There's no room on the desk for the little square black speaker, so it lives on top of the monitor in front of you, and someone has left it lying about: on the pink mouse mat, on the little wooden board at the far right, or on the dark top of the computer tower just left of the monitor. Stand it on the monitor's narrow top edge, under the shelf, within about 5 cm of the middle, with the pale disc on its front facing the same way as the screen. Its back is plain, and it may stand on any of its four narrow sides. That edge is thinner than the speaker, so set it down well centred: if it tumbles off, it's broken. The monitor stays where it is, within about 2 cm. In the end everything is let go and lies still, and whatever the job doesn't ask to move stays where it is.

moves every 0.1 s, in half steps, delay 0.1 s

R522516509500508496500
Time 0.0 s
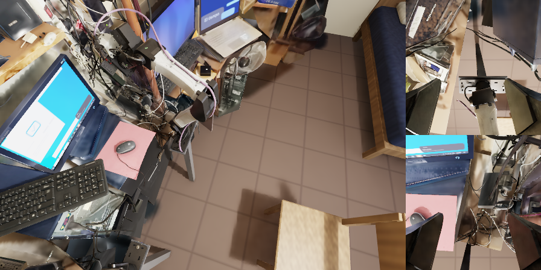C562 R412645397419554525529499596087 L382647222456589513529500596087

R546532519503516490500
R566548527503522486500
R578550530505526485500
R580550532506528483500
R562540524507520485500
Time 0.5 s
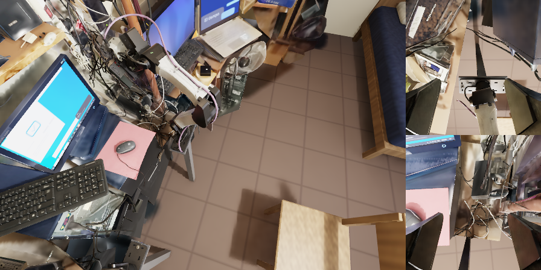C562 R422653401426558535541497591087 L382647222456589513529500596087

R562540524507520485500
R566546527506520483500
R578552530507524480500
R562540522506518483500
R561540520506518483500
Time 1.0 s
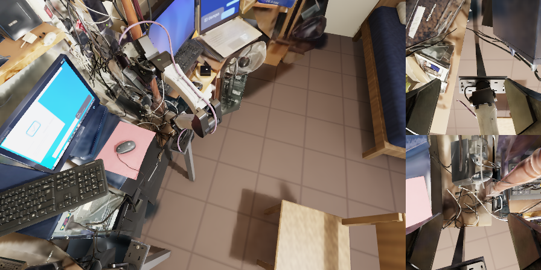C562 R434662407438563547554491584087 L382647222456589513529500596087

R566542522506520483500
R577552529506524481500
R562540522504518483500
R560538522507516485500
R563538525507516485500
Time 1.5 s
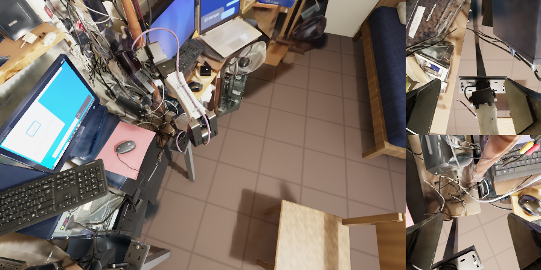C562 R445669411450566556564484575087 L382647222456589513529500596087

R574546532506522483500
R553532527508514486500
R545526534509512490500
R547524546510514492500
R558528557510520492500
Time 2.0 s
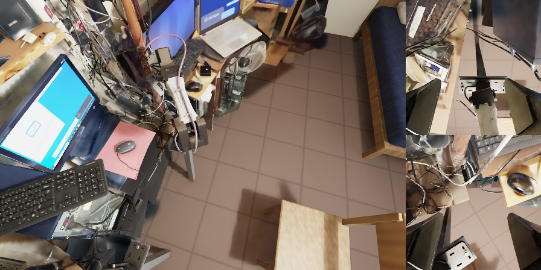C562 R459679416468571562574479563087 L382647222456589513529500596087

R537520548509510495500
R529520555506506498500
R529520566504508500500
R539528575501514502500
R528520562503508501500
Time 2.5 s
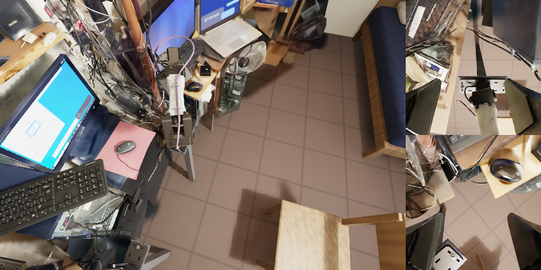C562 R469687424480575563582478552087 L382647222456589513529500596087

R523516566503508503500
R526514574504510505500
R532516584500514506500
R526506574504512505500
R524496581507512506500
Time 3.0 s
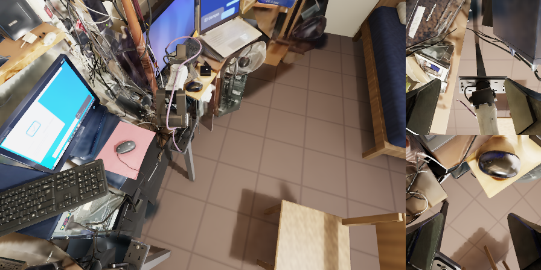C562 R476697434485582556587484546087 L382647222456589513529500596087

R529486589511516507500
R538492601507520508500
R529494583505516509500
R529498581505518507500
R532500584503520507500
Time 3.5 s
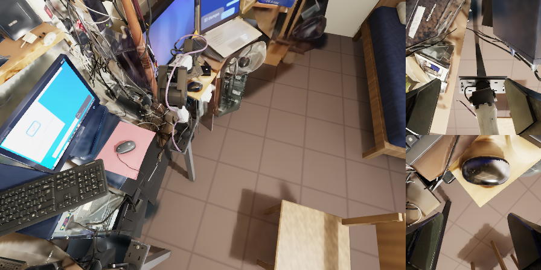C562 R482700446489583554592488538087 L382647222456589513529500596087

R540506594501524508500
R535502576502520506500
R536504574502522506500
R540508577500524504500
R549516590498528505500
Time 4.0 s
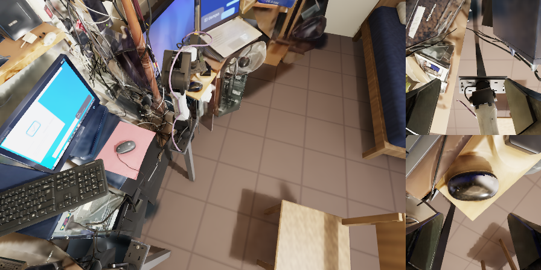C562 R487705459491586551596493528087 L382647222456589513529500596087

R541512570497522503500
R541514568497524503500
R543514569495524504500
R548522576491526504500
R541524553489524504500
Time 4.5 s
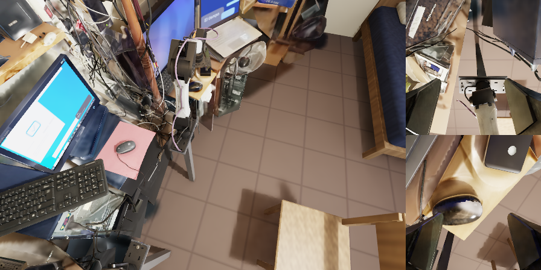C562 R495709475496586550599496515087 L382647222456589513529500596087

R532526535487522505500
R526522524485520506500
R526520524487518505500
R524522519486516503500
R521522509486514503500
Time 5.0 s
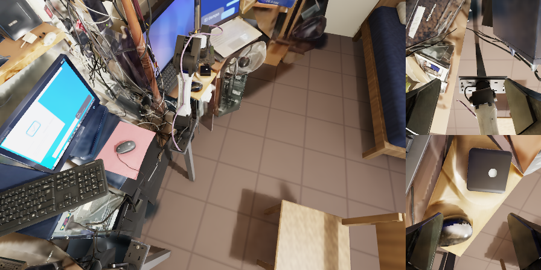C562 R500712484498588547600499506087 L382647222456589513529500596087

R517520506486512503500
R517518504486512503500
R516516503488512502500
R516516503488512502500
R516518503488510502500
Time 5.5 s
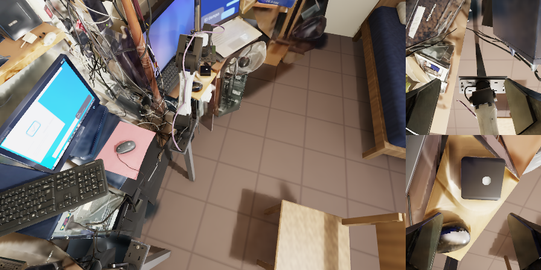C562 R502714486499589545600500502087 L382647222456589513529500596087

R515518499488510502500
R512516493490508502500
R509514490490506502500
R507512491492506501500
R507510491492506501500
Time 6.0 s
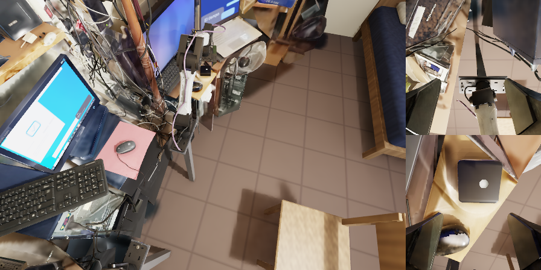C562 R503714487500590544600500500087 L382647222456589513529500596087

R508510493492506501500
R506510493494504500500
R504508494
R502504495
hold
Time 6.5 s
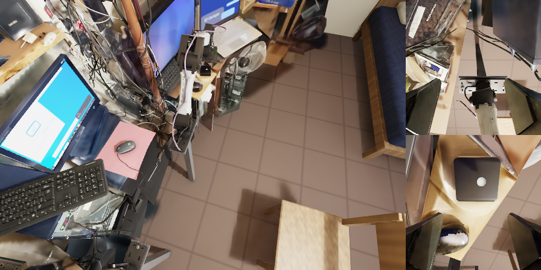C562 R504716487501591541600500498087 L382647222456589513529500596087

hold
hold
hold
R503528514
R505550524501502502500
R506558528
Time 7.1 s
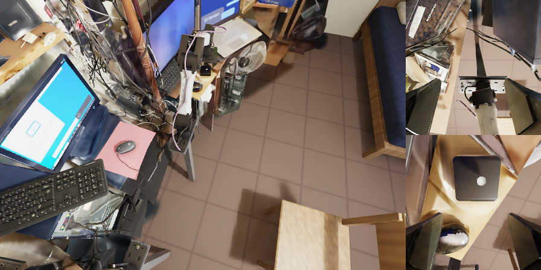C562 R504719486500592539600501498087 L382647222456589513529500596087

R506552532
R507532540510500498500
R506512545514500497500
R505508543514500497500
R503510537514500497500
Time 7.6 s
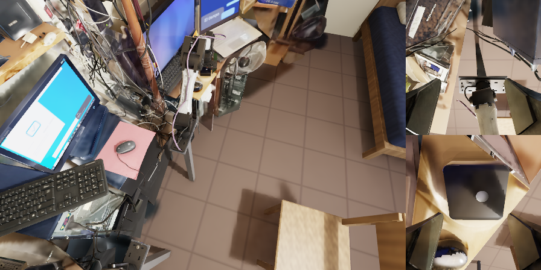C562 R504729488499593536600502497087 L382647222456589513529500596087

R503514535512500498500
R501512532510500498500
R501510530509498496500
R501506530511498496500
R501506532511498496500
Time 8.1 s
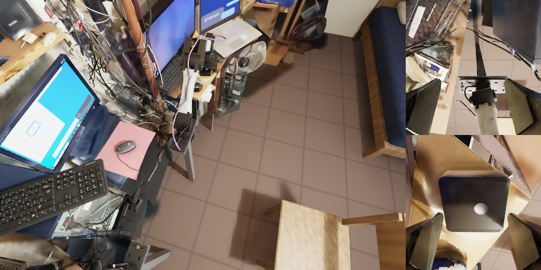C562 R505732490500593536600502496087 L382647222456589513529500596087

R501510532512498498500
R501508530510498498500
R497502527510498498500
R496500523508498499500
R495500521508498499500
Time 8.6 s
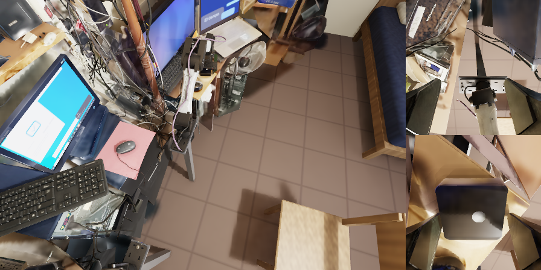C562 R505734491500593537600501496087 L382647222456589513529500596087

R497500520508498499500
R496500519508498499500
R497500516506498500500
R498500511
R498500507
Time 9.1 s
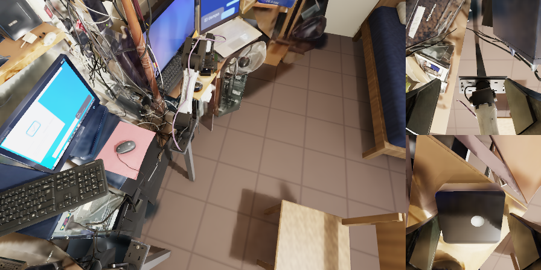C562 R506734493501592540600500496087 L382647222456589513529500596087

hold
hold
hold
hold
R497500499500500500472
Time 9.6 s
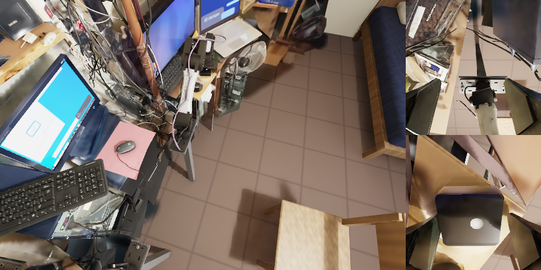C562 R506734494501591540600500496087 L382647222456589513529500596087

R497500499500500500472
R499502498500500500482
R499500496500500500488
R499500496500500500488
R499500496500500500488
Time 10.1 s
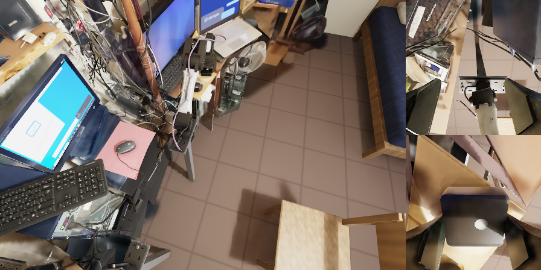C562 R506734494501591541600500496072 L382647222456589513529500596087

R498478494
R497454493
R492418473499498498490
R486382456501496497490
R477372434503494497490
R470374426509492495490
R466394421508488493490
R472428442506488493490
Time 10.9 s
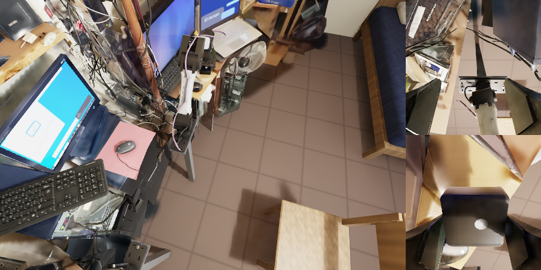C562 R503720482501591540600500497072 L382647222456589513529500596087

R472438449508486493490
R471436445510486492490
R468428431511486489490
R475424456515488490490
R474422460517486489490
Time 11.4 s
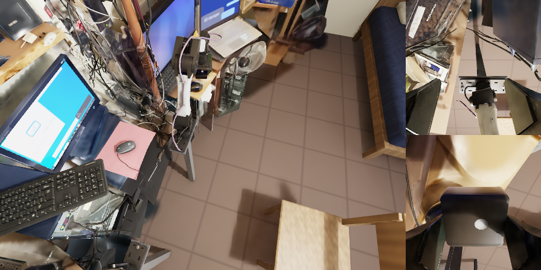C562 R496713468500591541600499502072 L382647222456589513529500596087

R476428453515486490490
R471434434513486489490
R478440448513488489490
R478438446513488489490
R477442440511488489490
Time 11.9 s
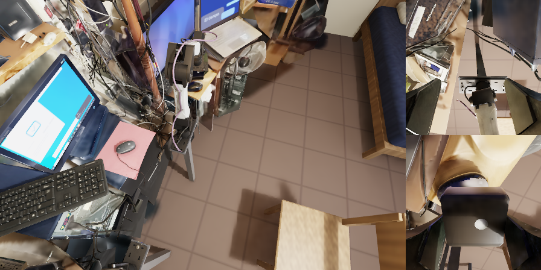C562 R491705459500589545600496507072 L382647222456589513529500596087

R471442423508486488490
R477448438507488491490
R476450432505488492490
R475454424503488490490
R467454408501486491490
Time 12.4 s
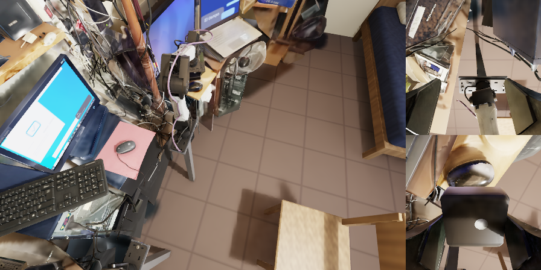C562 R486697449500586551599493512072 L382647222456589513529500596087

R474460424501488491490
R472460427502488495490
R467464423503486497490
R458462411503484497490
R465466425504486499490
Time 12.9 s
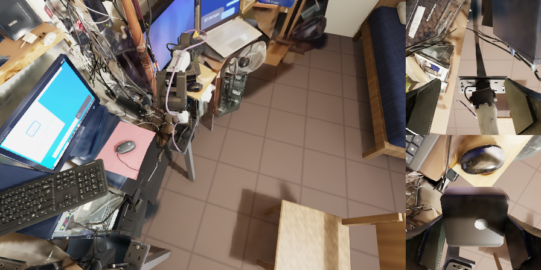C562 R479689437497584555598491519072 L382647222456589513529500596087

R461466431503486503490
R457470431502486506490
R443466423505482509490
R454472434505488509490
R450472436507488512490
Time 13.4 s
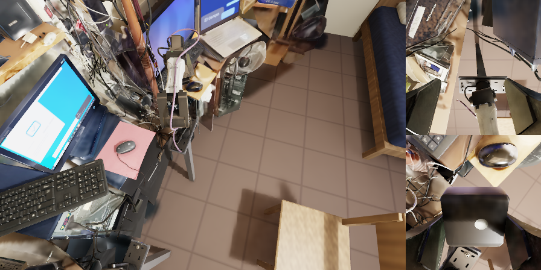C562 R471681428490579560595491529072 L382647222456589513529500596087

R443472438506486517490
R431468432508480521490
R447472445507486519490
R445470446507486519490
R441468445508484521490
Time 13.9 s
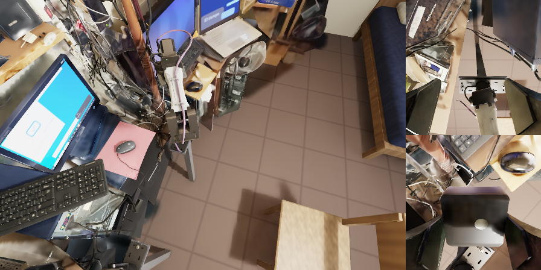C562 R460676420477574563593497538072 L382647222456589513529500596087

R432460438512482521490
R454462451512488519490
R457460454513492518490
R458456456513494518490
R443450451517488521490
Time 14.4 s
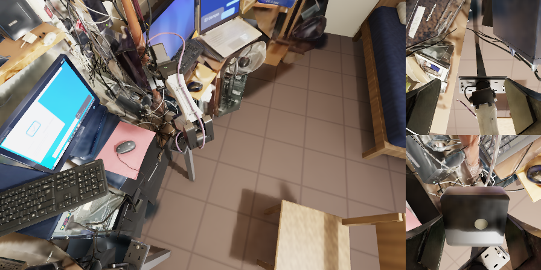C562 R447671410458567561585505553072 L382647222456589513529500596087

R463452465516496520490
R468444472519500521490
R462438474522500524490
R447426467526494529490
R461426483522502530490
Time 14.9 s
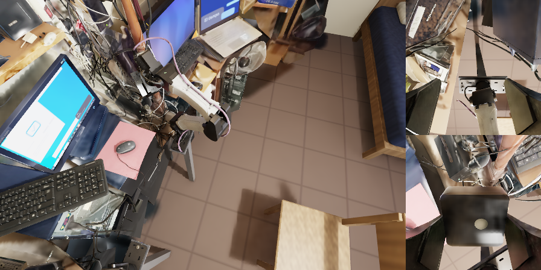C562 R434668397444562555574506567072 L382647222456589513529500596087

R460416491524506536490
R453412490523506538490
R438408478524498542490
R451416489520502537490
R452414492519504538490
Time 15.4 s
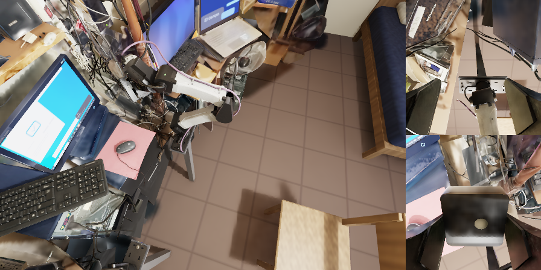C562 R425662391434551555567507574072 L382647222456589513529500596087

R446410488519502540490
R435404475519494544490
R449412485515498539490
R449410485514498542490
R445408480516496541490
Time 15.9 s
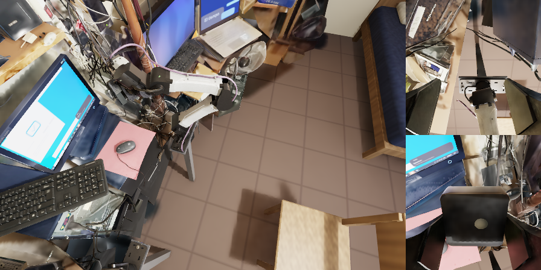C562 R415656385425539553560508579072 L382647222456589513529500596087

R435404469518490542490
R450416480515494535490
R450416480513494536490
R448414477516492537490
R438408466517486539490
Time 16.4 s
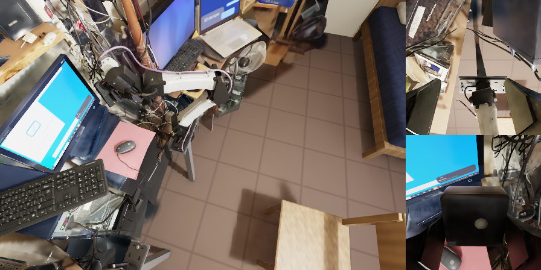C562 R403648378416526547551509586072 L382647222456589513529500596087

R452418475513490534490
R454418475513490534490
R451416467513486536490
R443406457515482539490
R455416466512484536490
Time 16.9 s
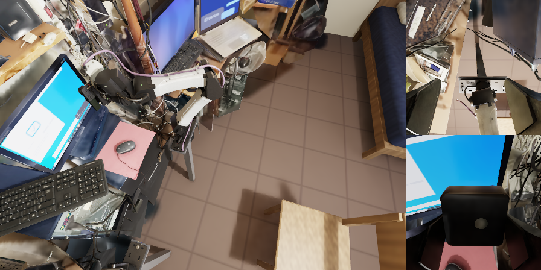C562 R391642371410513542543505590072 L382647222456589513529500596087

R454414462512482536490
R452406458512478538490
R445404450512476538490
R456408457511478534490
R465400460510480537490
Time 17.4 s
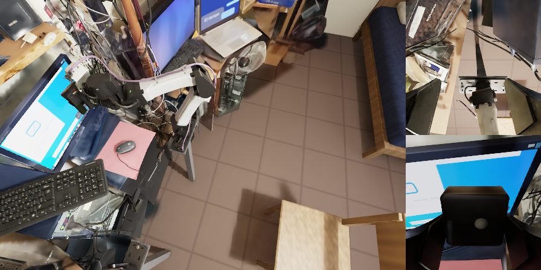C562 R379640364406504533533500594072 L382647222456589513529500596087

R473390463506482538490
R477388466506482538490
R482396468505484535490
R488404475504486533490
R492408478503488531490
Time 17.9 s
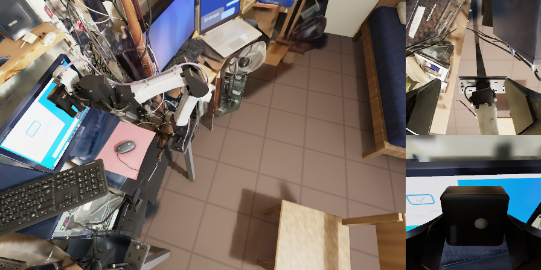C562 R372635360403495525525498597072 L382647222456589513529500596087

R495410481502488529490
R497412482502490529490
R498412484502490529490
R498414484502490527490
R501416485500492528490
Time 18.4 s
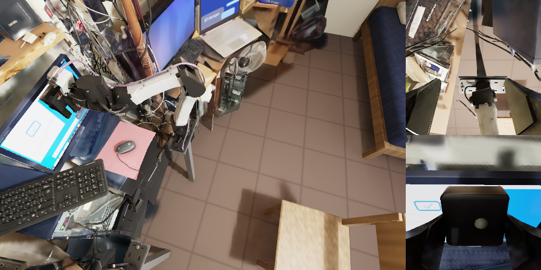C562 R369633357403492521522497598072 L382647222456589513529500596087

R507418489499494526490
R511420494498494524490
R512422493498494524490
R512424493498494524490
R513426495498496522490
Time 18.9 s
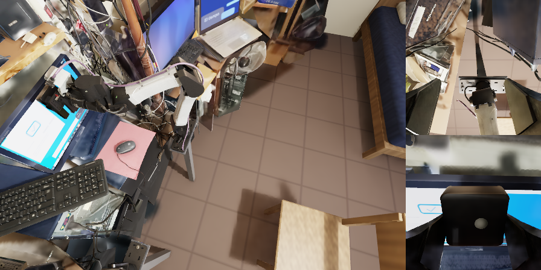C562 R368630356403489520520497598072 L382647222456589513529500596087

R514432497499496520490
R512448498499498515490
R512468498500498511490
R508484499
R504496500
